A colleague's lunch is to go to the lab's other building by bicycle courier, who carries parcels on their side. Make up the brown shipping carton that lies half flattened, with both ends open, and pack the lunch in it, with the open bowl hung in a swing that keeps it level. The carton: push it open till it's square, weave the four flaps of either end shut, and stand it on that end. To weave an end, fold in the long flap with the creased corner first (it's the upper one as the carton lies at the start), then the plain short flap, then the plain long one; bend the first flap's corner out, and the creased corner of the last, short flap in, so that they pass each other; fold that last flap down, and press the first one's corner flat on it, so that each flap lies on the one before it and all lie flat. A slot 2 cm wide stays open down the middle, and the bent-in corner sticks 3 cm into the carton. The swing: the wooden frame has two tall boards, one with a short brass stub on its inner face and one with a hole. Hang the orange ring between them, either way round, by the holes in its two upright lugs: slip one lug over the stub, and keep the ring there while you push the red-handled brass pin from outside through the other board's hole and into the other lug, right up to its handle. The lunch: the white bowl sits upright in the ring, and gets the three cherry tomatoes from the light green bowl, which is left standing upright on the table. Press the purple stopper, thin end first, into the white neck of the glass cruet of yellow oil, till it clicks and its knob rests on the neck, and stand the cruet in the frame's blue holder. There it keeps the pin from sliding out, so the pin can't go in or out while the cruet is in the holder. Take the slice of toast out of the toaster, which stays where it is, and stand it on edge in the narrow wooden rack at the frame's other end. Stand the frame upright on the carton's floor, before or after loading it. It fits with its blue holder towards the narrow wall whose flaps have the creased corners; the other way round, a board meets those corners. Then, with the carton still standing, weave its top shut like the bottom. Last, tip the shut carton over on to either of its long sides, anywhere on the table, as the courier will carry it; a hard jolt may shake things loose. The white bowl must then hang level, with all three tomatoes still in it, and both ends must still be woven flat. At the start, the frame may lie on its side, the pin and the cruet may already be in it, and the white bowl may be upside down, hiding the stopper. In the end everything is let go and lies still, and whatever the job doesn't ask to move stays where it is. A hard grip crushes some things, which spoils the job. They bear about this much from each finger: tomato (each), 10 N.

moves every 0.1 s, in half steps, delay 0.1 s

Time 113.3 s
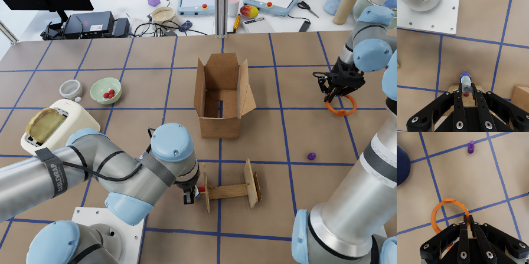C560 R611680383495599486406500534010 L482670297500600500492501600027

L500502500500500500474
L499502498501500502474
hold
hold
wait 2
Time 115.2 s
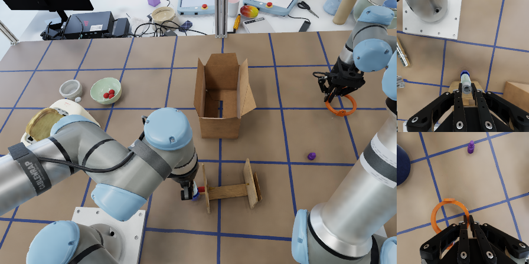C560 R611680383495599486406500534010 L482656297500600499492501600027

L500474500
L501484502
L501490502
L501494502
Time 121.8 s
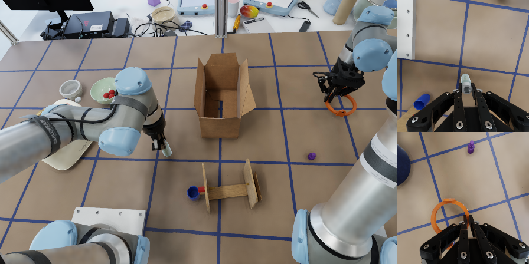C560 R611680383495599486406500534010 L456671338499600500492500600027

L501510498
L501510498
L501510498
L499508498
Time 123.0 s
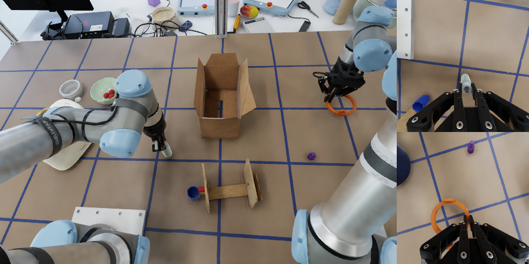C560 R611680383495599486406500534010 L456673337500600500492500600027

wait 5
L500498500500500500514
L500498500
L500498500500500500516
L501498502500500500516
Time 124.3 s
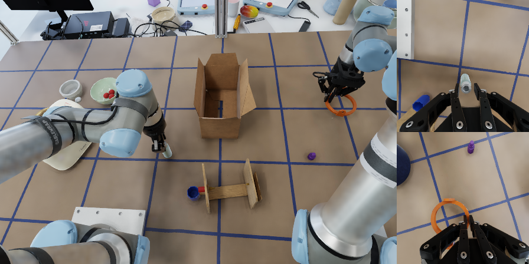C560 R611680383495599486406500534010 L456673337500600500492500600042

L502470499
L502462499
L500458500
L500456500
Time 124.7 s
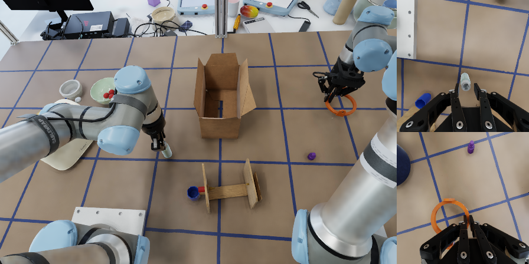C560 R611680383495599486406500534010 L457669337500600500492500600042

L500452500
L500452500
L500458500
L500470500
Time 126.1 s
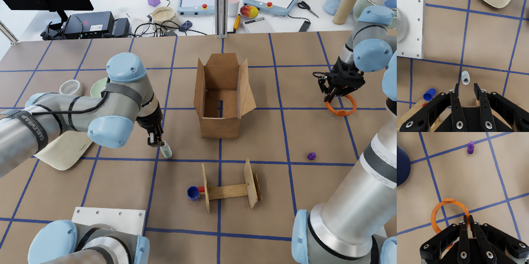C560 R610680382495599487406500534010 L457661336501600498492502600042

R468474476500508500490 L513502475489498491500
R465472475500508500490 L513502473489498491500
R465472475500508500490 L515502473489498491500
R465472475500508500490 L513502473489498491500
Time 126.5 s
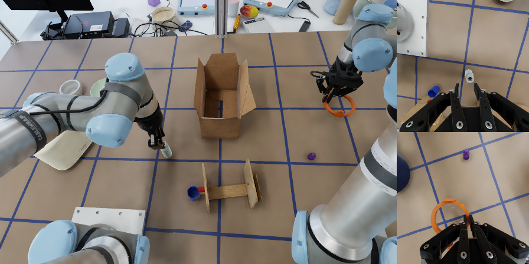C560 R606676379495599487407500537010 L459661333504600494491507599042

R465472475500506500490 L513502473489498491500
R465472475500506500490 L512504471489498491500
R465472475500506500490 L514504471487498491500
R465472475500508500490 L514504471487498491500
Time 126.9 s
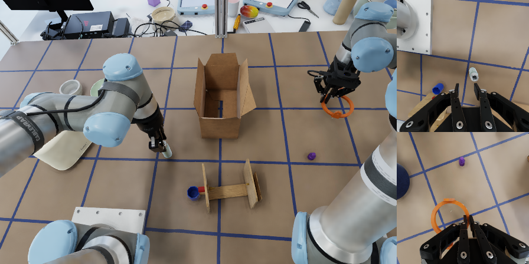C560 R602673376495599487408500540010 L460661330508599489491511599042

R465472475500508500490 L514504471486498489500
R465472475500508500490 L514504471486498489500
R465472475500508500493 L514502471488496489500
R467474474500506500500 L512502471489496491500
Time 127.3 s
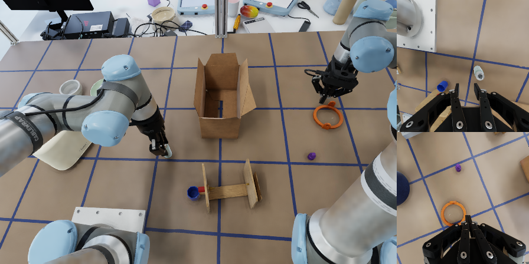C560 R598670374494599487410500543000 L462661327512598484491517598042

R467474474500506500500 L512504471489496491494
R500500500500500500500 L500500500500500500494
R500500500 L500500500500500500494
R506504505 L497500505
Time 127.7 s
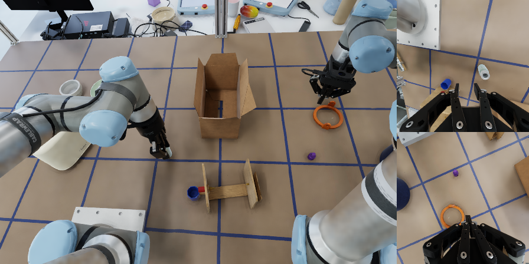C560 R596668372494599488410500544000 L463661325515597481490520597040

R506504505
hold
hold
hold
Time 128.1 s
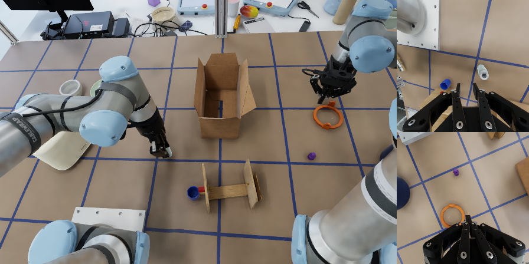C560 R597668372494599488410500543000 L462661325514597482490519598036

hold
R506510505500502500514
R509518508500502500514
R512524511500502500514
R514528512500500500514
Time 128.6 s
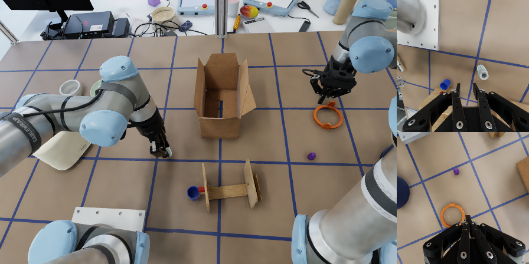C560 R597669373494599488410500544012 L462661325514597482490519598036

R515528514
R515528514
R512524511
R511520509500500500514
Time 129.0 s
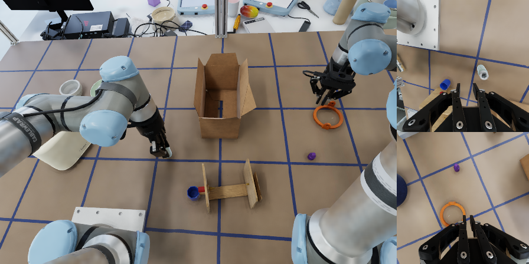C560 R599673375494599488410500544014 L462661325514597482490519598036

R511518509500500500514
R509518508500500500514
R509516508500500500514
R509516508
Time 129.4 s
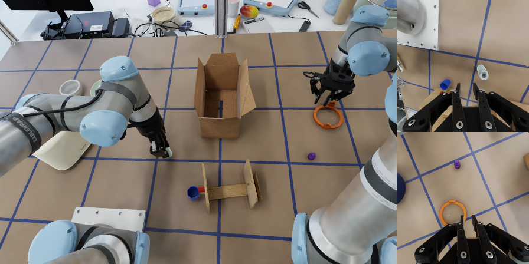C560 R600675376494599488410500544028 L462661325514597482490519598036

R508514506
R506512507
R506512505
R506510505
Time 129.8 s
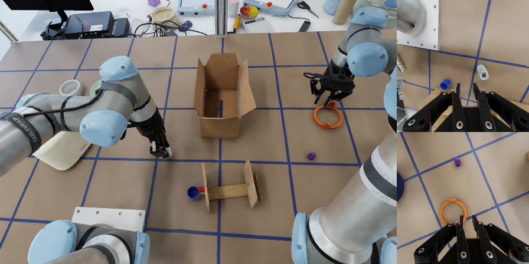C560 R601677376494599488410500544028 L462662325514597482490520598036

R506510505
R504508505
R503508503
R503506503
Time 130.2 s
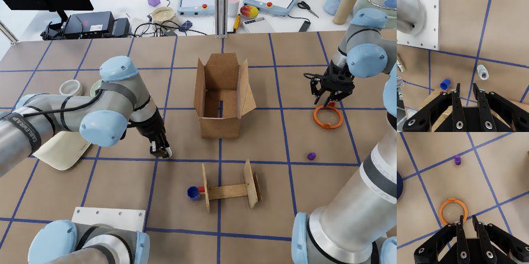C560 R602678377494599488410500544028 L462661325514597482490519598036

R503506503
R503506503
R503506503
R503506503
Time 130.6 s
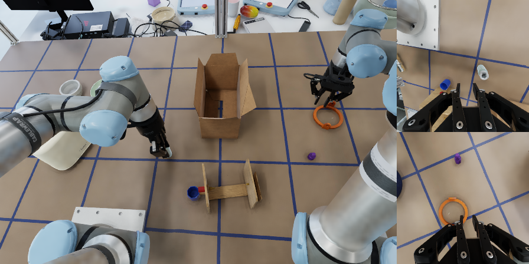C560 R602679377494599488410500544028 L462661325514597482490519598036

R503506503
R503506503
R503506503
R502506501
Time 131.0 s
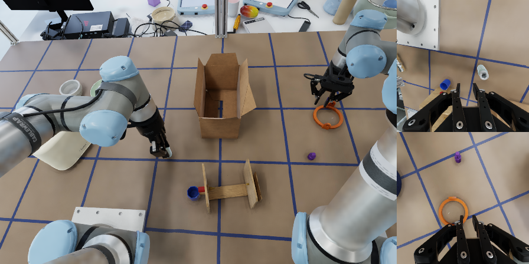C560 R603679378494599488410500544028 L462661325514597482490519598036

R502504501
hold
hold
hold
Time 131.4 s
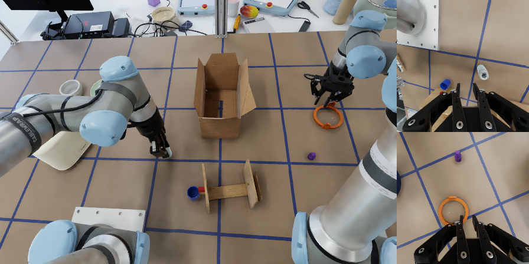C560 R603680378494599488410500544028 L463661325514597482490519598036

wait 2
R498512499
R497524497
R496536495
R493544492
R493540492
R493542492
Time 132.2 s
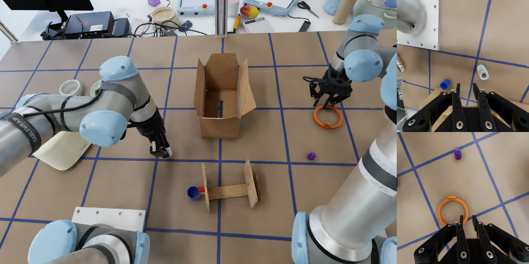C560 R603684378494599488410500544028 L463661325514597482490519598036

R495544491
R495544491
R496538493
R496528495
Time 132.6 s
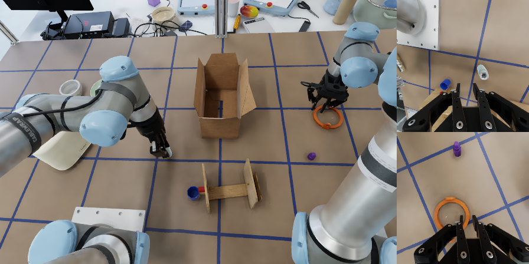C560 R602689377494599488410500544028 L463661325514597482490519598036

R496520495
R497514497
R497510497
R497508497498500501472
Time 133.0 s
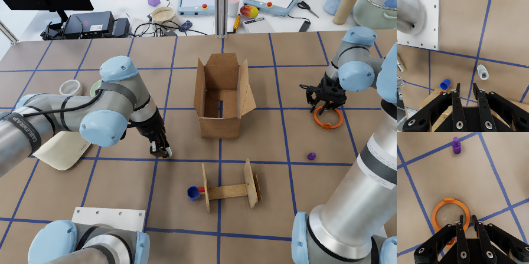C560 R602691377494599488410500544028 L463661325514597482490519598036

R497504497498500501472
R497504497498500501472
hold
R498500499500502500485
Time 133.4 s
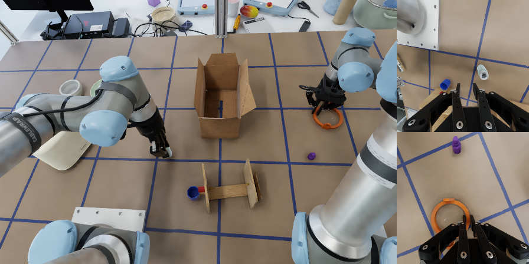C560 R602692376494599487410500544010 L463661325514597482490519598036

R498500499500502500490
R498500499500500500490
R500500500500500500490
hold
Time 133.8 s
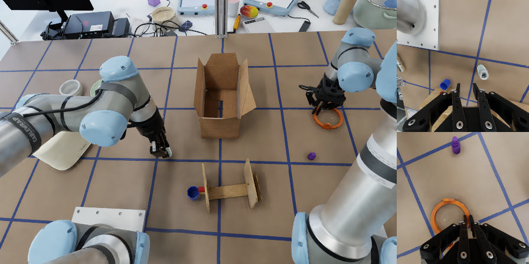C560 R602692376494599487410500544010 L463661325514597482490519598036

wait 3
R500496500
R500492500
R500480500
R500468500
R501458502
R501458504
R501456504
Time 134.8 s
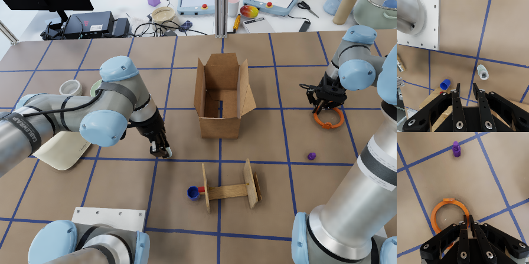C560 R602689376494599487410500544010 L463661325514597482490519598036

R501454504
R501450504
R501454504
R501466504
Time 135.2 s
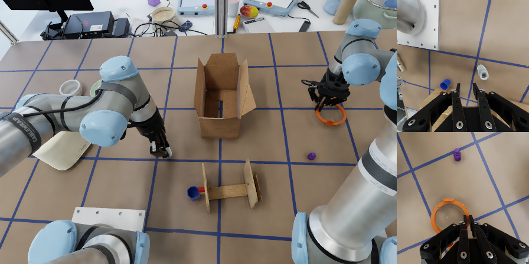C560 R602684376494599487410500544010 L463661325514597482490519598036

R501476504
R501486504
R501490504
R501492504
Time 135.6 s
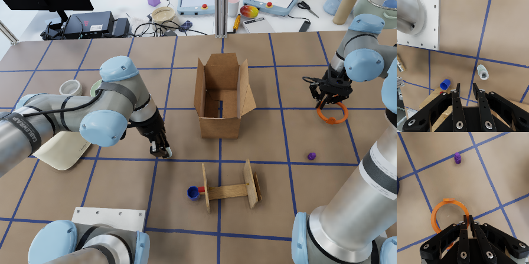C560 R602681376494599487410500544010 L463661325514597482490519598036

R501494502
R501496502
hold
hold
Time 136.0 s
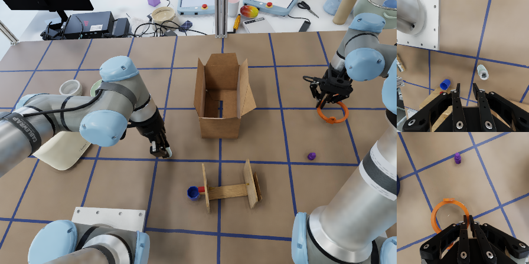C560 R602681376494599487410500544010 L463661325514597482490519598036

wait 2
R493492496500502500490 L504500493497500497500
R486484489 L508500485494498495500
R478478484500506500490 L510502478491498492500
R473474479501506502490 L512502476489498493500
R470474476499506502490 L513502473489498491500
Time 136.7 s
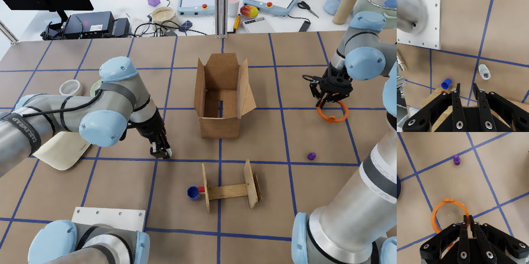C560 R600678376494599488411500545010 L463662323516597480490522597036

R469472474498506501490 L513502473489498491500
R467472474498506501490 L514500471489498491500
R467470474498506501490 L514500471489498491500
R475478478 L512500478491498492500
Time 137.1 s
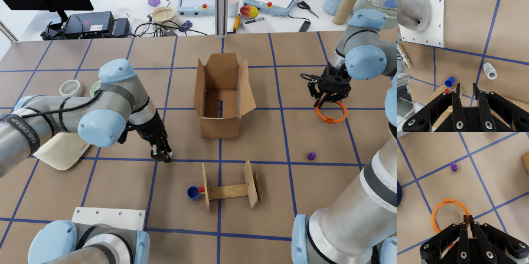C560 R597675373493599488412500547010 L465662320520595475490527596036

R475478478500506500490 L512500478489498493500
R475478478500506500490 L512500478489498493500
R472476477500506500490 L512502476489498491500
R470474476500506500490 L513502473489498491500
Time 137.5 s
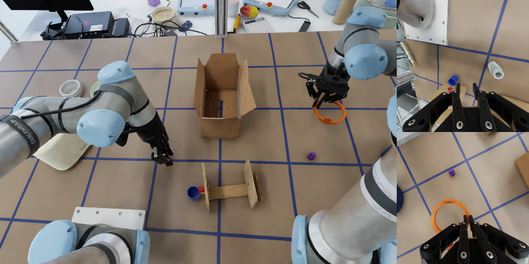C560 R594672371493599488413500549010 L466662317523593472490531594036

R469472474498506501490 L512502471489498491500
R469472474498508501490 L514502471489498491500
R467470474498508501490 L514502471489498491500
R467470474498508501490 L514502471489498491500
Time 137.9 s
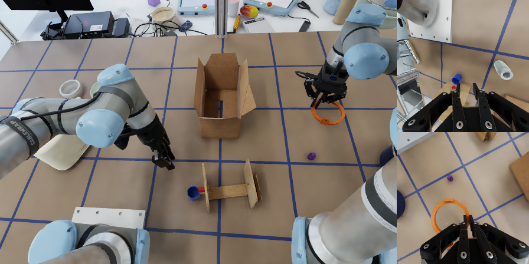C560 R590668368493599488414500552010 L468662314527591467491536593036

R475478478 L510500478489498493500
R475478478 L510500478489498493500
R475478478500504500490 L510500478489498493500
R472476477500506500490 L512502476489498491500
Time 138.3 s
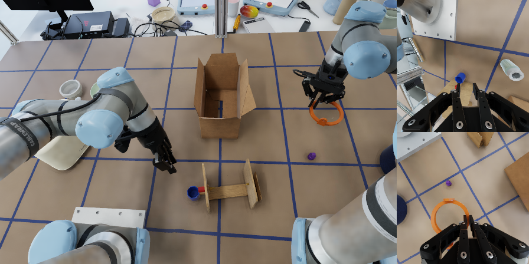C560 R587665366493599488416500554010 L469662311530588464491540591036

R470474476500506500490 L513502473489498491500
R470472476500506500490 L515502473489498491500
R469472474498506501490 L515502473489498491500
R469472474498506501490 L515502473489498491500
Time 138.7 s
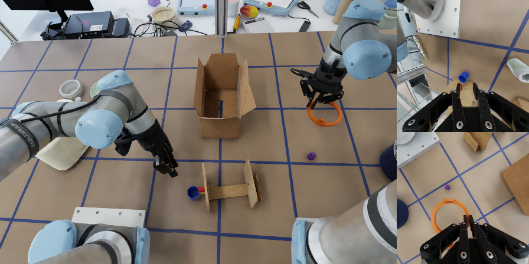C560 R583661363492599489417500556010 L471663308533585460492545589036

R467472474498508501490 L515502473488498489500
R475478478 L510500478489498493500
R475478478 L508500485492498494500
R475478478500506500490 L503500491
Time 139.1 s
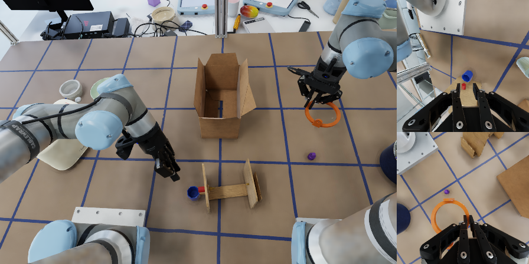C560 R580658361492599489419500558010 L472663305537582457493549587036

R472476477 L503500495
R470474476500506500490
R470472476498506501490
R469472474498506501490
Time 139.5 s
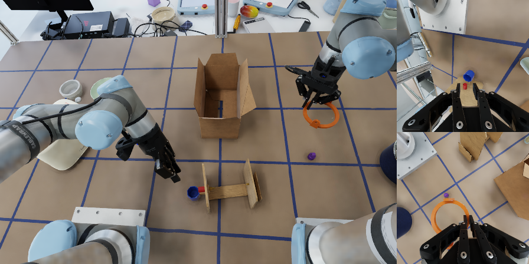C560 R577654358492599489420500560010 L473663304538581456493550586036

R469472474498508501490
R470470476498508501490
R475476480
R475476480
